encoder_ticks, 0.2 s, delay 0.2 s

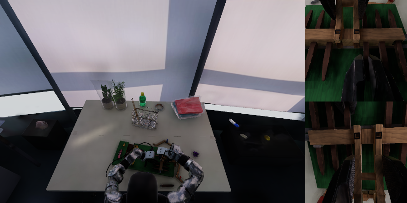R joints -75 -58 74 2 31 49 59, 299 -136 61, 2 24 -97, 98 -19 -3, 32. L joints -53 20 -47 36 -19 5 -64, 285 -69 43, -14 -85 -50, -99 16 0, 7. Camera -104 -17 1073, 69 -1 -73, 2 -100 3
1197,1387,2886,2066,2397,2607,2723,32,1442,2273,1510,2454,1831,2108,1324,7

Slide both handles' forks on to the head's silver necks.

1196,1401,2878,2067,2408,2624,2715,0,1442,2273,1510,2454,1831,2108,1324,0
